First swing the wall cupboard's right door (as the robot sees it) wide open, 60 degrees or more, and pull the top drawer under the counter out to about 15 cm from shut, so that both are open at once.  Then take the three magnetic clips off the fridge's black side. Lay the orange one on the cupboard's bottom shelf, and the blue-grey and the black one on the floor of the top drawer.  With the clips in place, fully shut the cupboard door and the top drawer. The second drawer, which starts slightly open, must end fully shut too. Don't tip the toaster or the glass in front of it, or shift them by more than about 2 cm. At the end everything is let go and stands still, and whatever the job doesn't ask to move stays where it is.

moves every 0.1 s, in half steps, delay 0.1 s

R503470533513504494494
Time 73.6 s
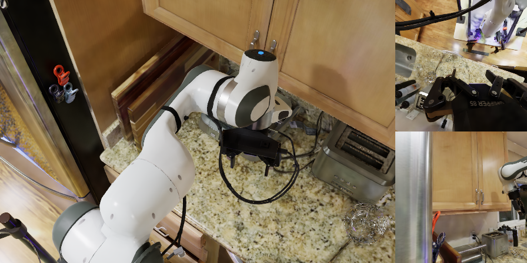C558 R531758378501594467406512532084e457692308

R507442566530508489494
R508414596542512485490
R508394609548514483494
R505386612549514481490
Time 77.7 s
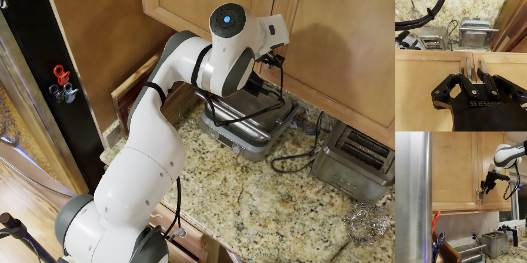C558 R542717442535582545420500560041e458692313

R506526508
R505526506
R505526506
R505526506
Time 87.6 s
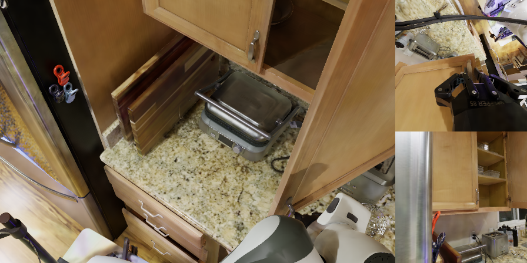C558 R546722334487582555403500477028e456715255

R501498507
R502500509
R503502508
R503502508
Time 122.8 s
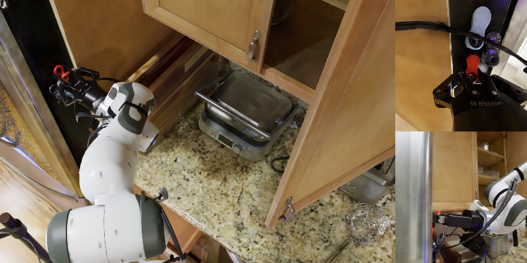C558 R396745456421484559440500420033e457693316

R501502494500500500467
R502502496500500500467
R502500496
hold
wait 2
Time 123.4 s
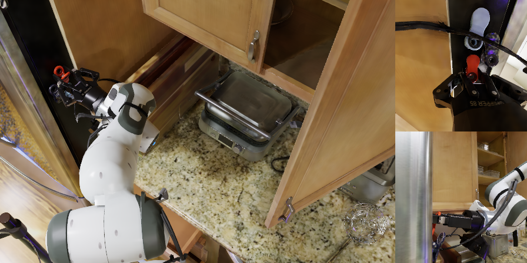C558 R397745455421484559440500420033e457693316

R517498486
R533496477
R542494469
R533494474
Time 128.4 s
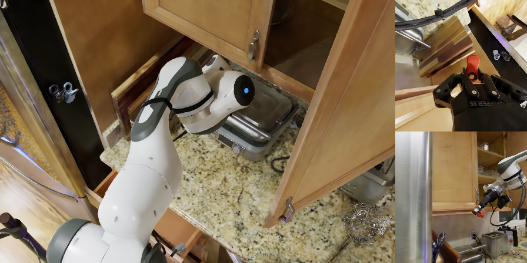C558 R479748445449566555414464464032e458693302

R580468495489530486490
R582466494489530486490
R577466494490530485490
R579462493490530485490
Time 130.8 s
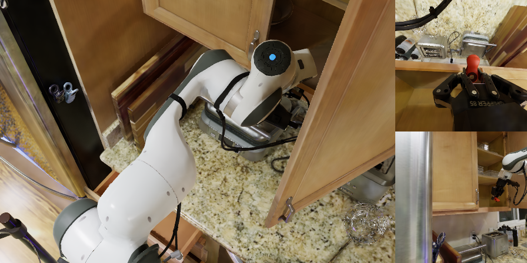C558 R551728425522587544414495551032e457692308

R537468524504510492490
R530472525504508492490
R526474526504506492490
R521476527505504493490
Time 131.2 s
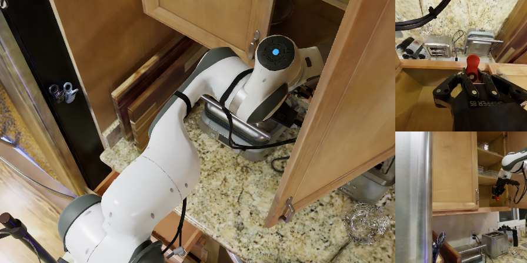C558 R557726424527587542418498557032e458692310

R518476526505504493490
R518476526505504493490
R518476526503504495490
R514478527503502495490
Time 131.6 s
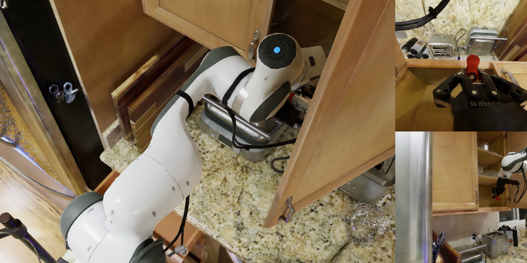C558 R560725424530586541420499560032e459692311

R507482528503500495490
R502484529505498496490
R500484528505496496490
R498484527505496496490
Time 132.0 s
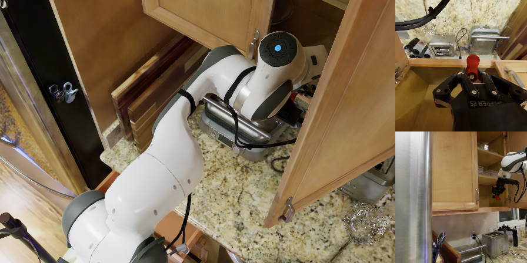C558 R561724423531586540421500561032e460693312

R497484528505496496490
R497486525
R499492518
R500496510
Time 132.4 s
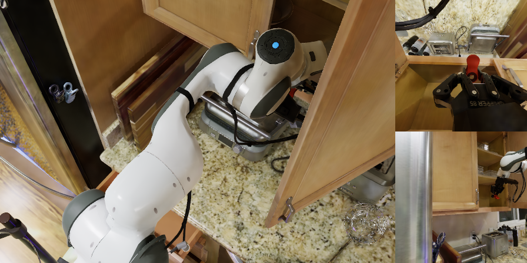C558 R561723426532585542420501560032e460693313

hold
hold
hold
hold
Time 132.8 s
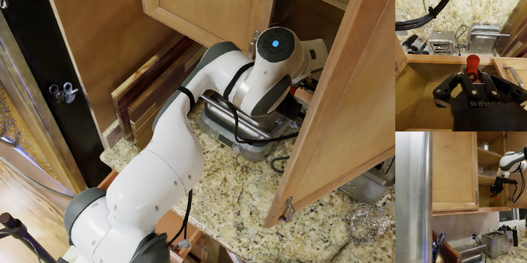C558 R562722427532585542420501560032e460693313

hold
hold
hold
hold
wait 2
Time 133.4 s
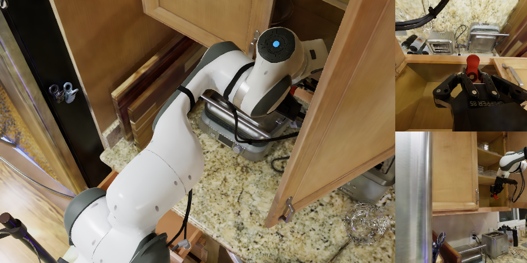C558 R561722427532585543420500560032e461693314

R516506520
R533512545
R546514561
R560520578
R566522586
R565518584
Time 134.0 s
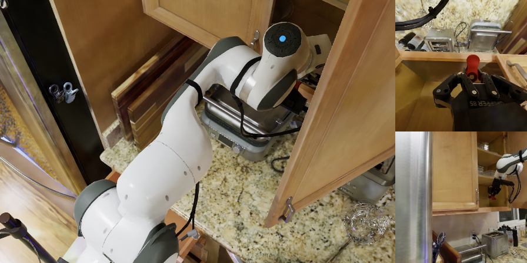C558 R566724434532585543420500560032e465693319

R564520587
R563522585
R553518576
R545526566
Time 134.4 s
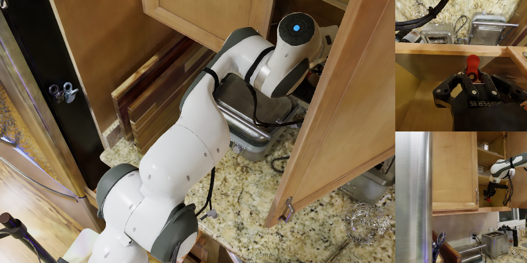C558 R574728444531585542420500559032e474696329

R538530557
R530530548
R522522537
R517518530
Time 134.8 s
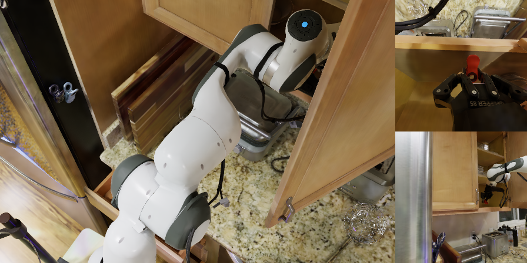C558 R580734451531585542420500559032e479700336

R511516527
R509514524
R507514522
R507514522
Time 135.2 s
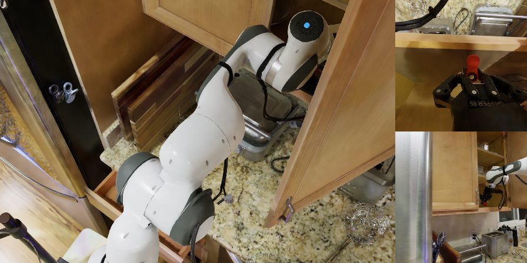C558 R581736453531585542420500559032e481701338

R507516522
R507516522
R506512521
R504506517
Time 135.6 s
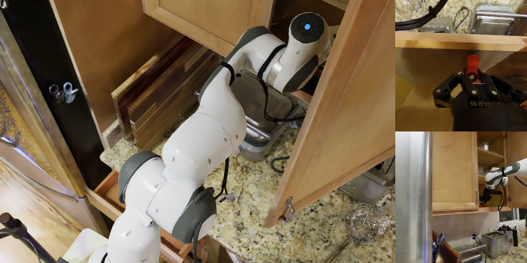C558 R582739454531585542420500559032e482702339

R501502514
R500498513
R499498511
R500500510
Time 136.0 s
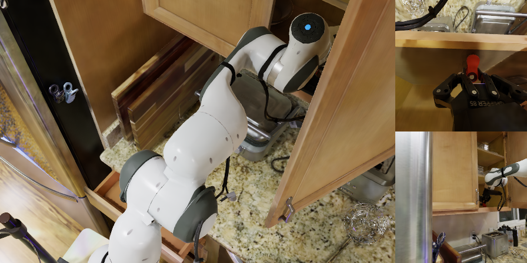C558 R583739455531585542420500559032e482702340

R501502507
R501502504
hold
hold
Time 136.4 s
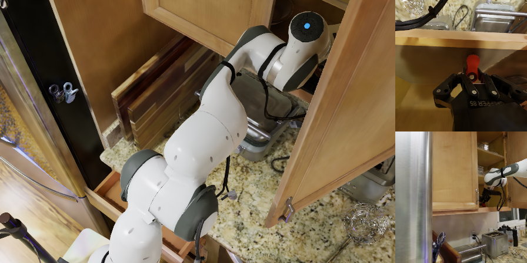C558 R583739456531585543419500559032e483703340

hold
hold
hold
hold
R499500498500502500514
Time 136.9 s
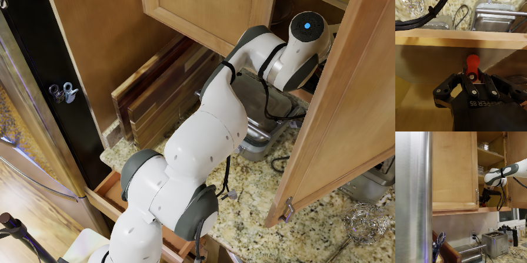C558 R583739456531585543419500559032e483703340

R499500498500502500513
R499500498500500500513
R499500498499500498507
hold
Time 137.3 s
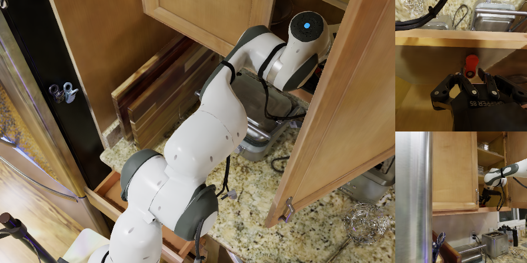C558 R583739456531585543420500560045e483703340

hold
hold
R502500496
R502500496
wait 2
R482464474
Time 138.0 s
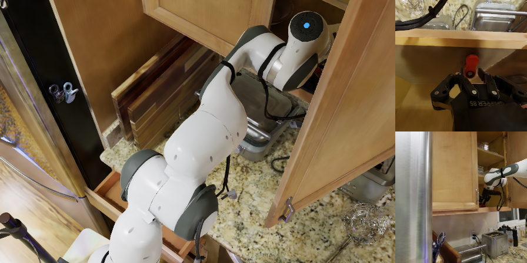C558 R583739456532585542420500560045e482702340

R463426450
R444422430
R427434415
R418460407
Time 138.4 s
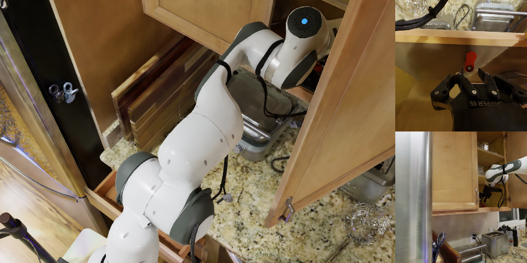C558 R581730453534584544420501560045e480700337

R429488421497500505500
R428504419495500507500
R425510419495500507500
R420510413497500505500
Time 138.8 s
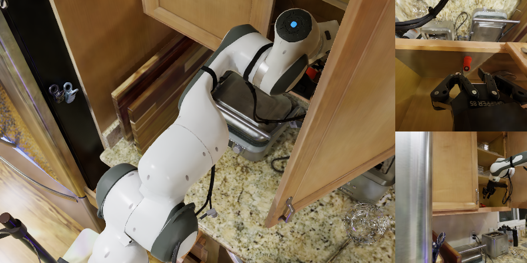C558 R573724443533584544420501560045e472696327

R429508424
R417512431497494505500
R407518438498490507500
R395526443498484507500
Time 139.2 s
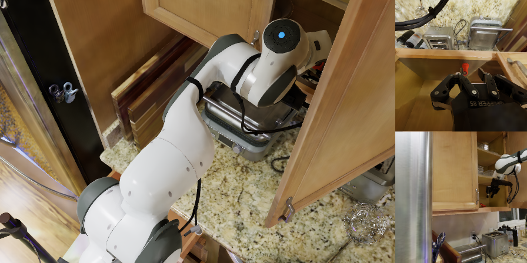C558 R564724435532584543420500559045e465693319

R411524453498484507500
R408532471499478511500
R403540488501472514500
R396550501501466517500
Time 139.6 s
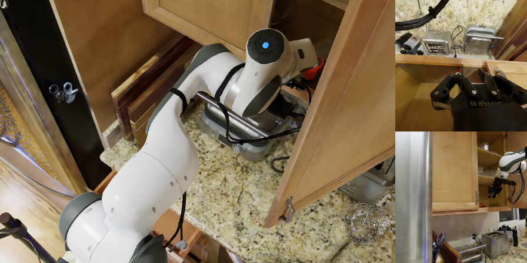C558 R553726430528585544416499554045e459692311

R416542503501472514500
R415542506501470514500
R412540511503468513500
R403544516502464516500
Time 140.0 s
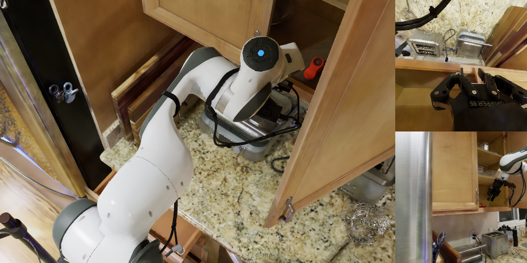C558 R542731433517586547410494543045e457692309

R421536510503470513500
R418534509503470513500
R412534509506468513500
R400536513507464515500
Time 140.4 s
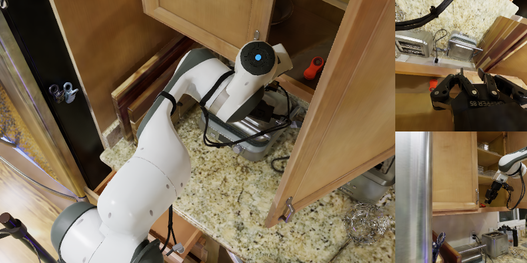C558 R532737437507587550406489531045e457692308

R418528506506470513500
R416528503506470513500
R411528504507468515500
R398530507510464515500
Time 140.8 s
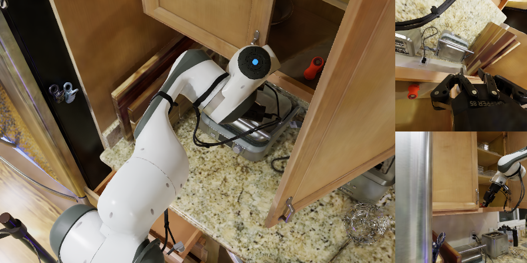C558 R522741440495586551403484518045e457693307

R419524501507472512500
R416522501510472513500
R410522500511468514500
R397524503512464516500
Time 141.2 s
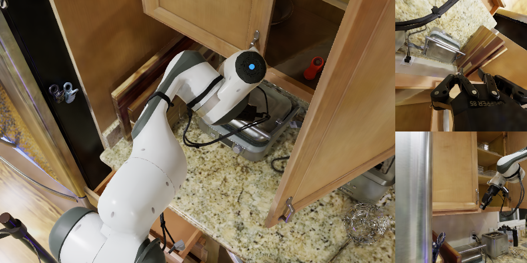C558 R511745442484584552402479505045e457693306

R419518498510472513500
R416518498511472514500
R409516496514470514500
R398518497515466516500
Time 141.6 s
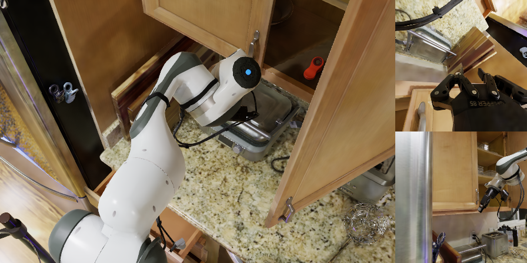C558 R500749445473581553404474491045e458693306

R420512492513474513500
R417510492516474513500
R411510491517472515500
R398510491521470517500
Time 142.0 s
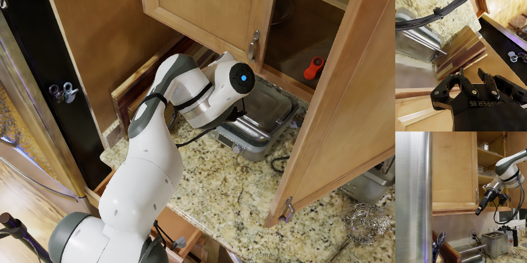C558 R490752446464577552407470479045e458693305

R390512490522468518500
R389510489524468517500
R390510488524468517500
R392506486527470517500
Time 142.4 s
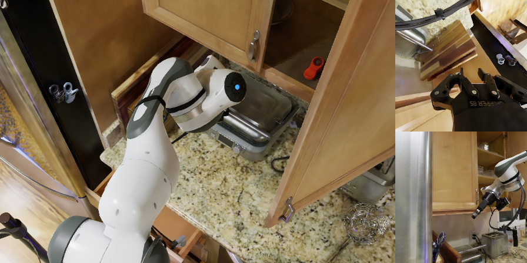C558 R474755447450569552414466462045e459693304

R392504484529470518500
R397502483529472518500
R397500480532474518500
R396496478532474518500
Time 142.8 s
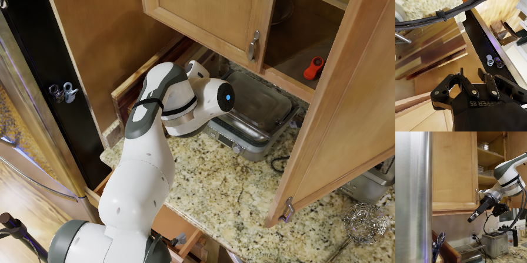C558 R461757447439560552422466448045e459693304

R403494478532476518500
R403492475535478518500
R403490475538480518500
R413490475535482518500
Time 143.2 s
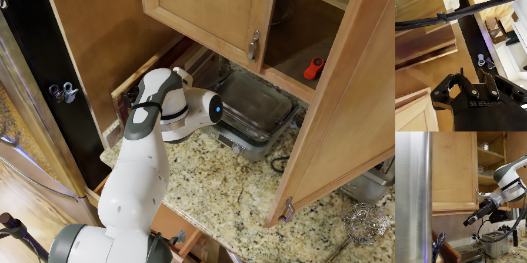C558 R444758446428547551433469433045e460693303

R411490471538484518500
R409488470542486518500
R424486471538490516500
R422488470541492516500
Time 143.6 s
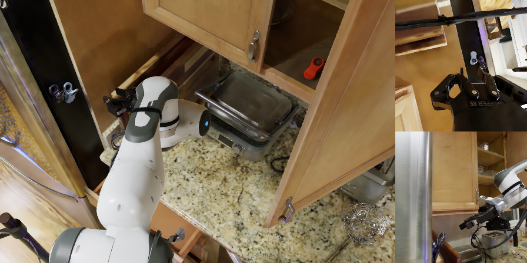C558 R431759444420533551441476423045e460693302

R417484469547494517500
R435484473540498514500
R436488474540502512500
R441486478539504510500
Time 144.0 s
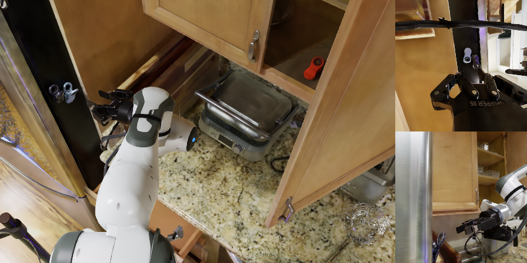C558 R420759442417518553445486418045e461693302

R444486481539506510500
R458488482530506509500
R468488485526506507500
R474488487525506506500
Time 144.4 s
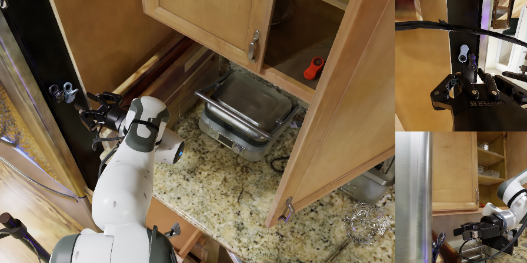C558 R412759440417508555444495417045e461693302

R477486490524508504500
R478488492522508505500
R478490492519506505500
R481492492519506505500
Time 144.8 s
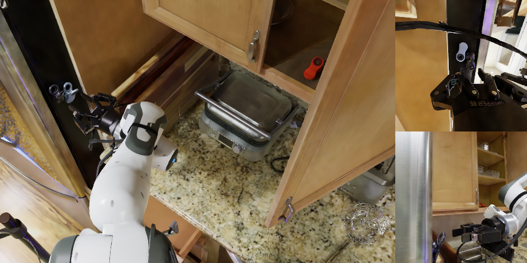C558 R407758439418501557443502418045e460693302

R482492494518506503500
R483494495517506505500
R489494499512506503500
R494496499510506503500
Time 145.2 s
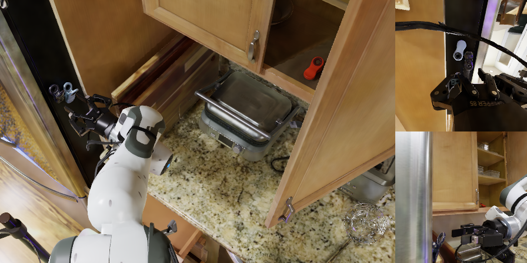C558 R405758438419496558442506419045e460693302

R498496501507504502500
R501496502507504502500
R501496502507504502500
R501496502507504502500
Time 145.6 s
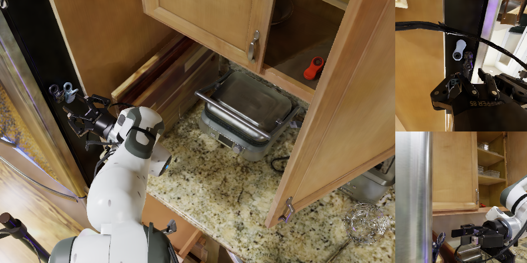C558 R404758438419495558441507419045e460693302

R501498502504504502500
hold
hold
hold
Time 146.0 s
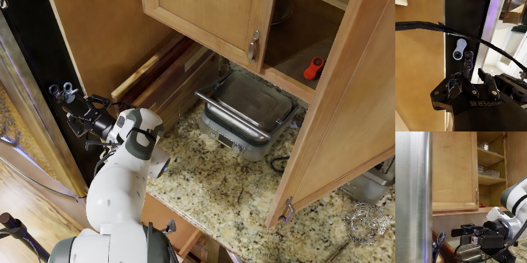C558 R404758438420494560440508420045e460693302

hold
hold
hold
hold
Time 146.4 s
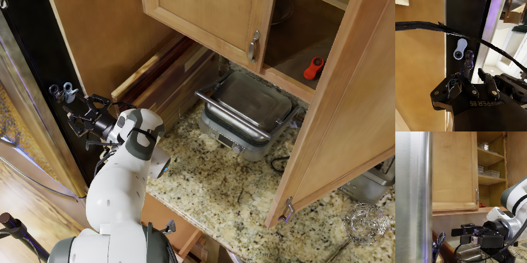C558 R404757438420493560440508421045e460693302

hold
R478498515
R463498527
R452496539
R452498543
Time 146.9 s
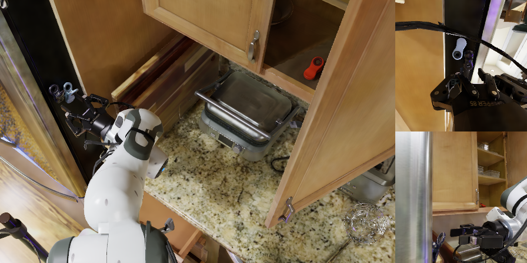C558 R402757439420492560440508421045e459693303

R458498544
R464500541
R470502539
R473502534
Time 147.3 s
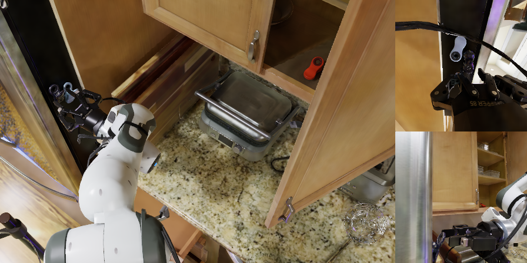C558 R397756442420491559440508420045e458693307

R475502533
R475500530
R477500529
R477500526
